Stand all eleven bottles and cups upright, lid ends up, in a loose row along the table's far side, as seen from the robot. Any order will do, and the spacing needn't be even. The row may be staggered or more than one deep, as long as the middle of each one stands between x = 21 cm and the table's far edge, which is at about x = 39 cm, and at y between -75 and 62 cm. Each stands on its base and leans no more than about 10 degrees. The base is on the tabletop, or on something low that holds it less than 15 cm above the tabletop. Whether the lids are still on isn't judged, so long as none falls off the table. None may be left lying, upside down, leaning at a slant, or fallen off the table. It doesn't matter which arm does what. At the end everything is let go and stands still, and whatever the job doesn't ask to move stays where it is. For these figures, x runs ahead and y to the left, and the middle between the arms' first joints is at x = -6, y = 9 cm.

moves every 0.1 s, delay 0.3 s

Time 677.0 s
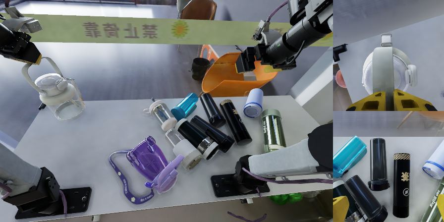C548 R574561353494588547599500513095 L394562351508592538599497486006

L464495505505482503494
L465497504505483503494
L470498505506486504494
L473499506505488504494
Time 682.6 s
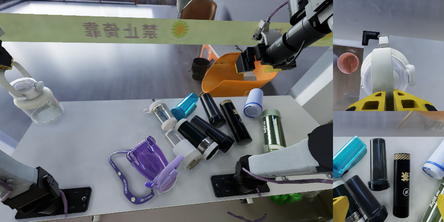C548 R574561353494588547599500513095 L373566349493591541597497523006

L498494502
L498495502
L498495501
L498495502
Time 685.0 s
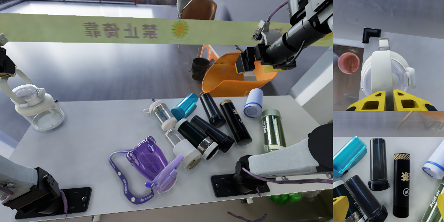C548 R574561353494588547599500513095 L373573347491591541597499524006

L500509497498500500540
L500508497498500499540
L501511495496500498532
L502514494495500497525
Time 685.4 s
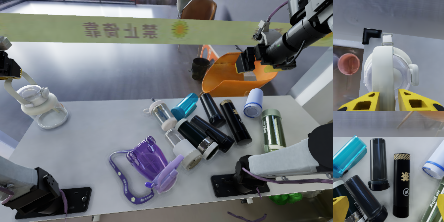C548 R574561353494588547599500513095 L373574348490590543597500524043

L502514494494500497510
L502514494494500497500
L502514494494500497500
L502514494494500497500
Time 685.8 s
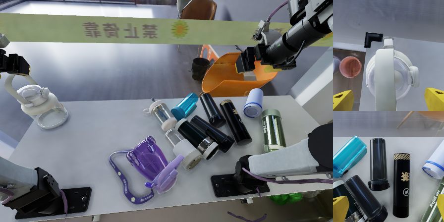C548 R574561353494588547599500513095 L372573349489589545597500524075

L504504487493500496500
L506494480492500496500
L513476474492498496500
L520465471493497497500
L534478474491496495500
L544496477489494493500
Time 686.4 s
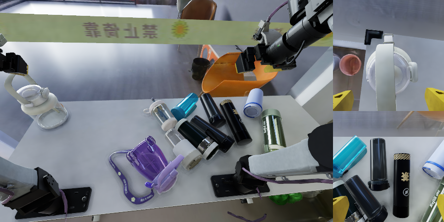C548 R574561353494588547599500513095 L373568346489589543597500525075

L551508481488493492500
L549514487489493492500
L545518492490493493500
L543523496489493492500
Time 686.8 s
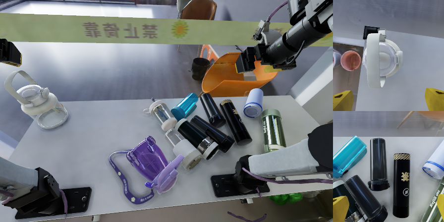C548 R574561353494588547599500513095 L384560342490591541597499526075

L542525500489494492500
L541526502489495492500
L540528504489496492500
L526524502490496494500
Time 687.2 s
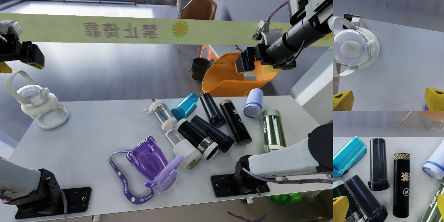C548 R574561353494588547599500513095 L401563342496593535596494527075

L526525504490497494500
L530527506490498494500
L539530508489500493500
L530526506490500494500
